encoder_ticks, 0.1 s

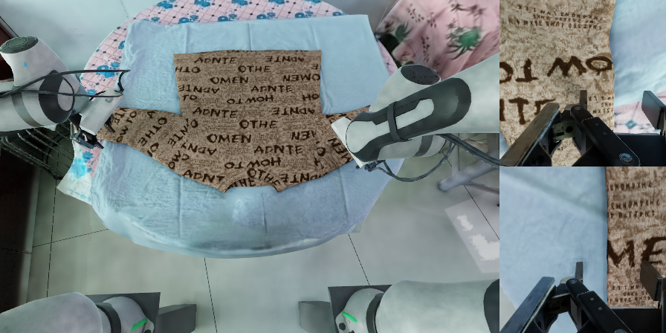R joints -20 13 13 -149 -10 162 69, 433 -347 14, 0 0 -100, 92 40 0, 61. L joints 20 23 -6 -129 6 151 -61, 523 429 20, -2 0 -100, -93 36 1, 60. Camera 75 -11 718, 43 -2 -90, -3 -100 0
1823,2192,2197,352,1936,3886,2830,61,2273,2313,1976,584,2121,3766,1360,60

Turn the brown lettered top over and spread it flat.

1829,2209,2187,355,1918,3897,2845,61,2275,2342,1976,597,2123,3792,1370,60
